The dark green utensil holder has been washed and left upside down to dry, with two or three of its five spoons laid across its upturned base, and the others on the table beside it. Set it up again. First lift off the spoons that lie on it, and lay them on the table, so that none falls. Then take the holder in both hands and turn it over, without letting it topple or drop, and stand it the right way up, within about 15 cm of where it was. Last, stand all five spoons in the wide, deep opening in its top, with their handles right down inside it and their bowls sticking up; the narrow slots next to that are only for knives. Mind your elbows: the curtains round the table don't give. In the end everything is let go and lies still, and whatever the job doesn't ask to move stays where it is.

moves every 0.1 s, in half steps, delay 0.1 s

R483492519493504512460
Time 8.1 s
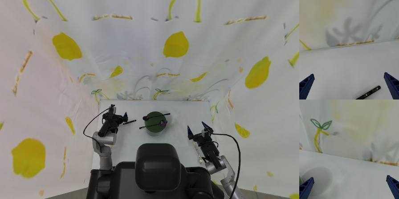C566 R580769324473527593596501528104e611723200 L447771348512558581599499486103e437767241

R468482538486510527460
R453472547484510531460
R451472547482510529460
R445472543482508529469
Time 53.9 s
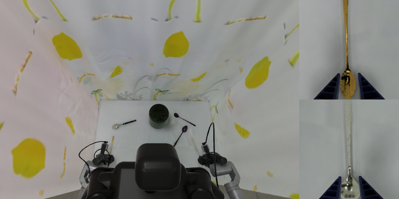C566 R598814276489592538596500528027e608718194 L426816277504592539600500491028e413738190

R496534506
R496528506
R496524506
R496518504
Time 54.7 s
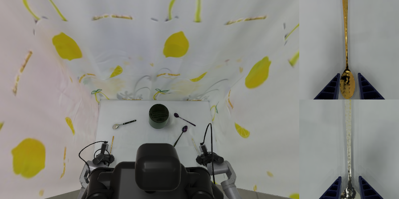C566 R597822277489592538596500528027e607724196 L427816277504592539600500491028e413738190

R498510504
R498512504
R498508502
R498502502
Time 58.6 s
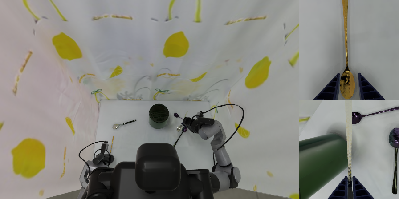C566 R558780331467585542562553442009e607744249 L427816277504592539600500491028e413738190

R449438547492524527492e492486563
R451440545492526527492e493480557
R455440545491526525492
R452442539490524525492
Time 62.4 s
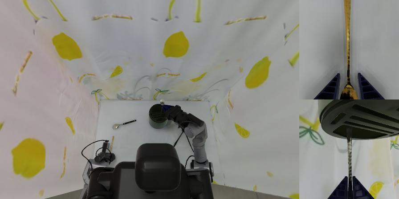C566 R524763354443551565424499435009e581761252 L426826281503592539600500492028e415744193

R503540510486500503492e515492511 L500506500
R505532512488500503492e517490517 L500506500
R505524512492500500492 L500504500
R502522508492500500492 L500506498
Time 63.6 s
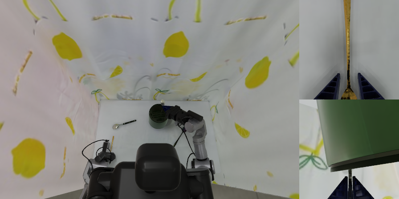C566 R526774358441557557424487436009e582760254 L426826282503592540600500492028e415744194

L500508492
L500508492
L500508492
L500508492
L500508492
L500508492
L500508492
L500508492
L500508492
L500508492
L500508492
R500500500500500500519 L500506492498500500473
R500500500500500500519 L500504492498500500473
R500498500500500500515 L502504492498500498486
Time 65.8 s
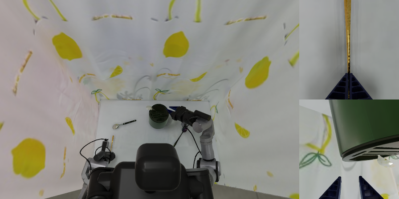C566 R536770352440562551428486432027e590755255 L428819282506592538600495496005e414745195

R534500500494494494500 L522464535503490490496
R528506504494492494500 L526474538503488488496
R534514500491486491500 L539474546501480480496
R534512504494490492500 L535474546503484484496
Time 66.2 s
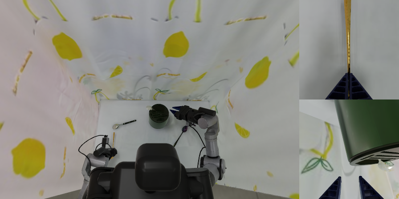C566 R543772351440568542433486427027e595751259 L435812290512591539598484508005e415750201

R526516504494492492500 L533472542501484484496
R528524502491490489500 L541468546499480480496
R522520501493492490500 L535470542501484484496
R520522501493492488500 L535470540501484484496
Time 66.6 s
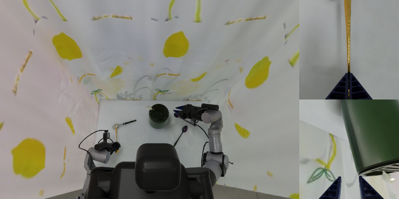C566 R549775352442573536437487424027e597747264 L442807297518590540594472519005e418757210

R520528501491490487500 L541466544499480480496
R518524503493492488500 L537468542501484484496
R516526501495494488500 L537466540499484484496
R516530499493492486500 L543462541497480480496e489510557
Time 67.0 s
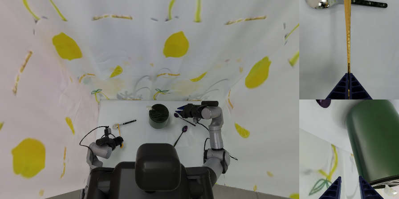C566 R552781352447580529440489421027e598743268 L450801304524588540587462532005e421761219

R512526499493492486500 L539464542499484482496e479502551
R510526501495494486500 L537466540499486486496
R510528501495494484500 L543460541497482484496
R510528499495496486500 L545460541499484482496e491500557
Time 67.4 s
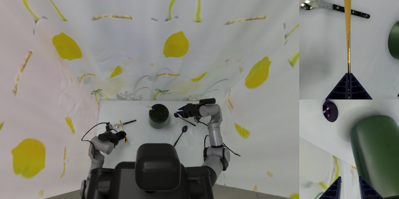C566 R555787352455586523443492418027e597741271 L459794312530586541576452545005e420763230

R510524501495496486500 L543460541499484482496e481494557
R510526499495496484500 L541460540497484484496
R508526502495496484500 L547456541497484484496
R508526500495496484500 L547456543495484482496e502494564
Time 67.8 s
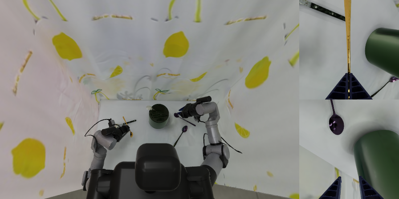C566 R557792352465592519444496417027e596740274 L468786320535583543563445555005e421763242

R508524500495496486500 L547456543497484482496e492486565
R506526500495496486500 L543456543497486484496
R502516500497498490500 L530470526499492490496
R500514498497498490500 L530470526497490490496e492486541
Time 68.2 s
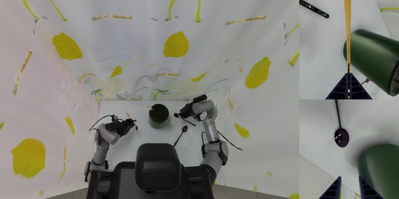C566 R559796353473595516446499416027e595739277 L476779327540580544551440562005e423761254

R502520500497498488500 L538462532495486486496e491480553
R502524500495498486500 L545454541497486484496
R500516500496498492500e499490510 L530470526497490490496
R500514500497498490500e499490510 L532468524497490488496e496480538
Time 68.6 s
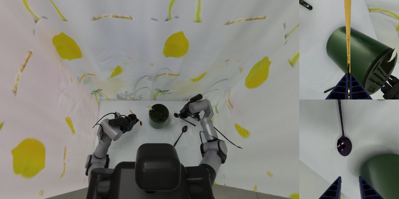C566 R560800352481597513447501415027e593738279 L483772333543578545539439569005e424758262

R510520501497500486500 L542460531495486484496e495474546
R506524500497498484500 L547454539495484484496
R500516498498498492500 L530470524497492490496
R498514498496498492500 L531470522497492488496e500480530
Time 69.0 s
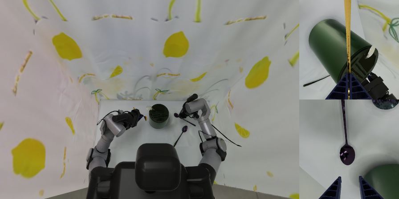C566 R562804353490599511448504415027e591737281 L491765338546576546527438574005e426755271

R504520500495500486500 L540460530493484484496e504476538
R502522500497500484500 L542456531495484484496
R504524500495498482500 L546456529495484480496
R504526500495498480500 L548454531491482477496e520480535
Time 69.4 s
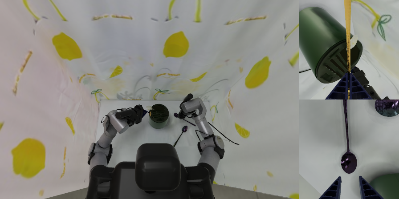C566 R564808353502600508449508415027e588737284 L499758344550572548510441580005e429751277

R502520500497500486500 L536462524493486482496e502476530
R502520498495500484500 L531464522493486484496
R506524500495500478500 L542460523491480477496
R502526500495500476500 L546456523488478471496
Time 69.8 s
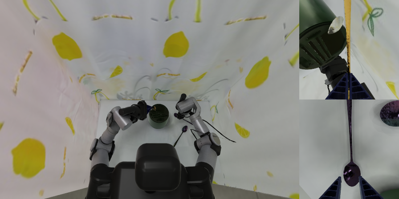C566 R565812353516599506450513414027e583736287 L507750349554568549491447584005e432748282

R504524498495500478500 L537462518488480473496e509488513
R500514498497500486500 L521474513493488482496e487484513
R498506498 L517480509493490484496
L521480511491484479496
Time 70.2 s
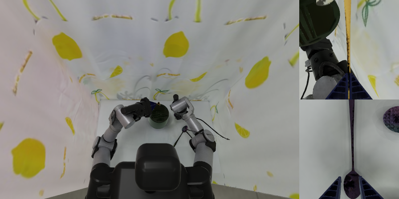C566 R567815353526596504451516414027e577736290 L513745351559563550474456586005e435747284

R496502498e504492504 L518480507493488482496
R496500498e506492504 L512484505493490482496e494498500
L512484505491488479496e488498499
L510490505491488483496
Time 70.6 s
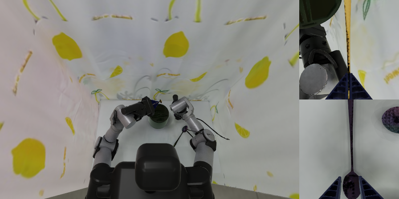C566 R567815353526596504451517414027e578735290 L516741353563558552460467585005e437748283

R496502498 L506492502495494490496
R496502498 L508490502495492488496
L508488503493488480496e494506492
L510488503493488478496e488504493
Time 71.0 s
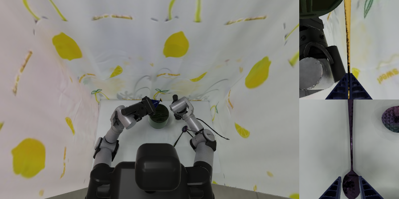C566 R566816353526597503451516414027e578735290 L518740353565554553451476584005e437749282

L504494504489486479496
L506494504486484473496
L506492502486484469496
L502494502486484469496e492520474
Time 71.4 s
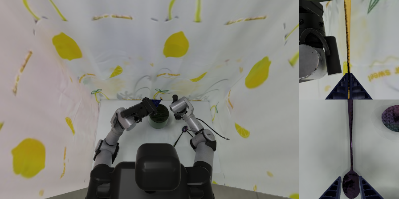C566 R566816353526597503451516414027e578735290 L519740354568548556439494579005e437752279

L500496502491490481496e483506487
hold
hold
L500496500
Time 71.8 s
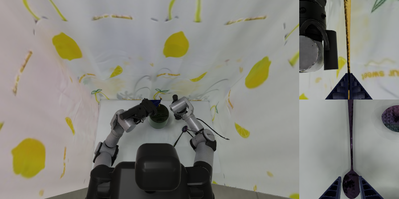C566 R566816353526597503451516414027e577735290 L519739354570544557436503577005e438755275

L500496500
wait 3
R504512500 L505526512500490500496
R506526500 L511554523500478502496
R506530496 L519562515496480500496
R504534494 L514564503498492500496e485510481
R506536496 L506572498e463506480
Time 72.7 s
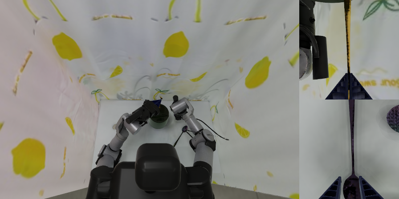C566 R567820354526597504451517414027e576736290 L522749358562543565427503568005e440758271

R506532494 L498566498
R504522494 L500560496
R500514496 L498560498
R500512496 L498562498e481504485
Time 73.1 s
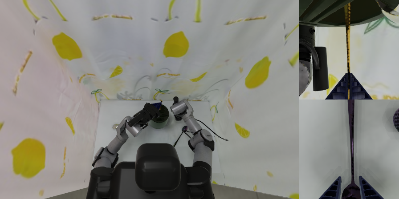C566 R568825353526597504451516414027e575737290 L522762357562544565427502568005e435759267

R500508496 L500536498e480496499
R500508496 L500530502492500502497
R500508496 L506526506488500503497
R500508496 L504526508488500503497
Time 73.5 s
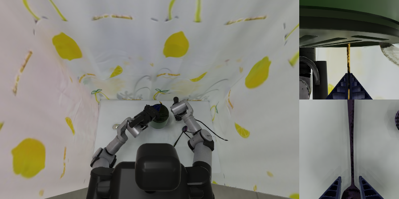C566 R568826353526597504451517414027e575737290 L521769358561548563427504568005e433759267

R498508496 L506518506490500503496
R498506496 L504516506492500502497e495488520
R498504498 L504512504e491486519
R498504498 L500514504496500502497
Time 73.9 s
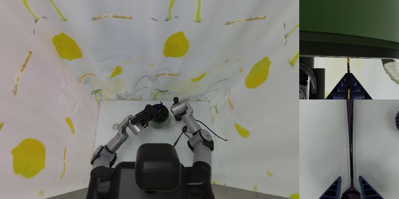C566 R568826353526597504451516414027e574738290 L522772359561552561427507568005e434757270

R500506498 L502514502494500502497
R500506498 L504512504494500502496
R500506498 L504510502494500500497
R498506496 L504506500
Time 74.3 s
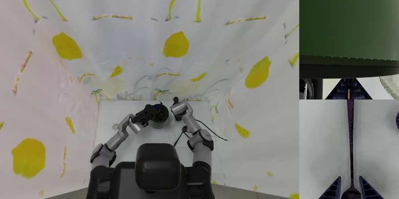C566 R568826353526596504451516414028e574737290 L522775359560555559427508567005e433756272

R498506496 Le495494508
R498506496 Le494494506
R500506496
R500506496
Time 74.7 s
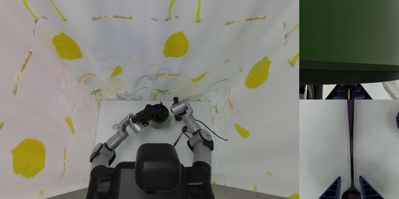C566 R568826353526596504451516414028e574737290 L523775359560555558426509567005e433755273

R498506496
R498506496
R498506496
R500506496
R500506496
R498506496
R498506496
R498506496
R500506496498500502473 L502498500500500500524
R500506496498500502473 L502498500500500500524
R500506496500500500486 L500498500500500500517
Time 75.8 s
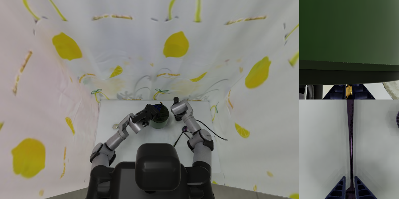C566 R568827353525597503451516414008e574737290 L523775359560555558427509567025e433755273

R500504498500500500493
R500504496498500500493 L479484485502500502500
R500504496498500500493 L458468471506500502500e457498483
R500502496 L465474478
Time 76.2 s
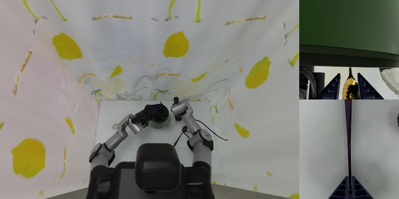C566 R568827353526597504451516414008e574737290 L519772356560554559427507568027e430755272

R498476496 L465480488512498505500
R498450496500500502493 L456478495521498511500
R494432504504500506493 L448482503527498514500
R488430505507500510493 L449486511533496514500
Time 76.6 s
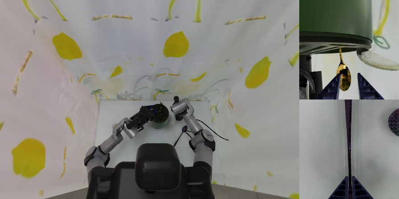C566 R568819352524597504450515415008e579736289 L511767356555549567426493567027e423756266

R482428505509500513493 L449492513533496516500e483516455
R480426505511500515493 L450494509531496518500
R488454505507500510493 L470494506519496509500
R486454505507500512493 L470496504517496511500
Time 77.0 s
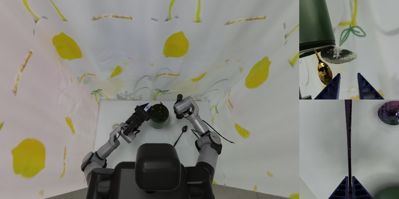C566 R564806353516598509449516416008e586734287 L502766358549540578426472561027e419758259

R480440503509500517493 L457492511525494516500
R486452505509500511493 L466498506517496513500
R484454503509500511493 L466498504515494515500
R478440503511500517493e533480490 L454490509523492521500
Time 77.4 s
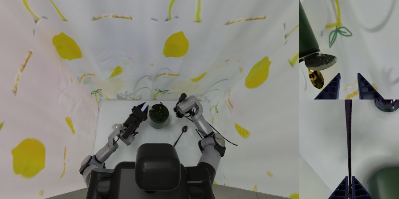C566 R560797353506599514447515417008e591733285 L495764360541533585428455552027e418759254

R486452507509500511493e530478494 L466498504515494513500
R484454505509500511493 L466500504513494515500e506510474
R472440504511500517493 L454494507517490523500
R484452507511500511493 L466498502511492513500
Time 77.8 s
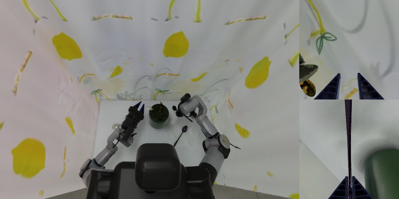C566 R556786354495598521445515418008e595731283 L486763361532527591433439542027e418760249

R480454505509500511493 L468498502509492517500
R472442504511502517493 L456498505514488525500
R482454505509500511493e522480493 L468500502509490517500
R480456503509500511493e522480495 L470504500503490518500
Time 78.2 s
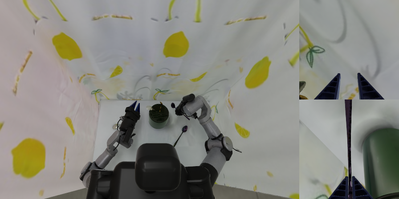C566 R551777355486595527443514419008e598729282 L479763362523523594439428533027e419762246

R472442506511500515493 L460502502506486526500
R478454505511500511493 L472502500503490518500
R478456503509500511493 L474508498499490518500
R466446504511500515493 L464508498500486526500e520510495
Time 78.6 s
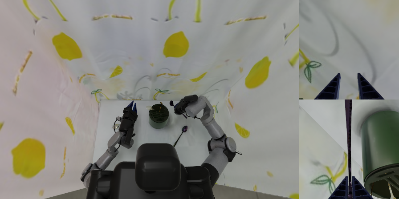C566 R546769355477592532441513420008e601727281 L472764362511524596449418526027e421762245

R476456505509500511493 L478506499499490518500e520508495
R474458502509500509493 L476510497495488518500
R464446502511500513493 L466514498494484526500
R470456504509498511493 L482508499495490516500
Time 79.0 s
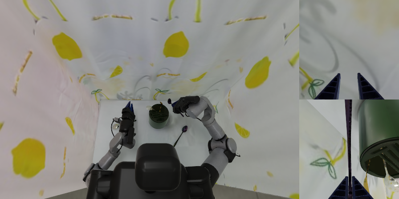C566 R540759356469587538439513422008e601727281 L466766362496528596461411524027e424764245

R468458504507498512493 L482514497491490517500
R458446505509498515493 L472522496485486523500
R468456504509498511493 L482516497491490515500
R468460502509500513493 L484520495487490515500
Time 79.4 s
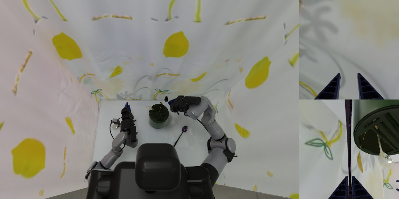C566 R534751357462582542439512422008e600728281 L461769361486533593470409528027e427764248

R458450503511500519493 L475532491477486519500
R456450501513498521493 L475536490473486518500
R460458500513500521493 L475542486469488514500
R466468500513500521493 L475546482466492506500e500490536
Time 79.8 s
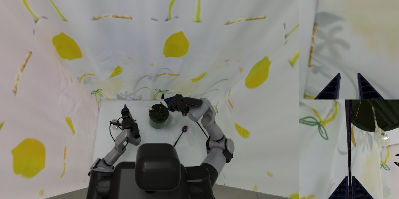C566 R525742357451572549437509423008e599731280 L456777358472548583479412544027e430764253

R472472500513500523493 L477546479466494502500e494488534
R480480499513502523493 L473546478466496500500
R484486501513502521493 L477550477465498492500
R488490501513502521493 L476550475465500486500
